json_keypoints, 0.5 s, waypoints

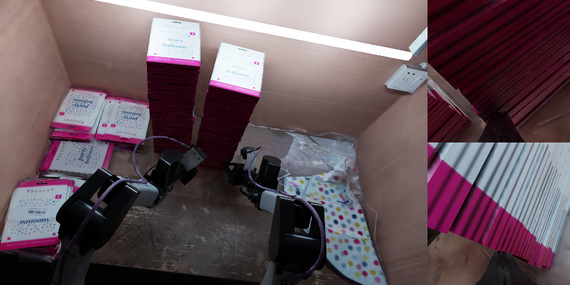R 474 -146 64, 61 63 -47, 36 -76 -55, 0. L 482 -31 65, 75 -51 -42, -63 -74 -23, 0. Camera 9 -8 893, 55 -8 -83, 8 -98 15
{"right": {"points": [400.5, -222.0, 120.2, 470.6, -138.4, 69.3, 477.9, -153.5, 58.4]}, "left": {"points": [392.0, 29.9, 116.1, 476.0, -38.1, 63.1, 488.6, -23.3, 67.8]}}

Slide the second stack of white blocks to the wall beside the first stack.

{"right": {"points": [450.9, -221.0, 135.6, 532.2, -143.1, 92.8, 540.0, -159.0, 83.4]}, "left": {"points": [436.6, 37.5, 130.0, 532.6, -20.7, 86.5, 542.6, -3.9, 90.8]}}
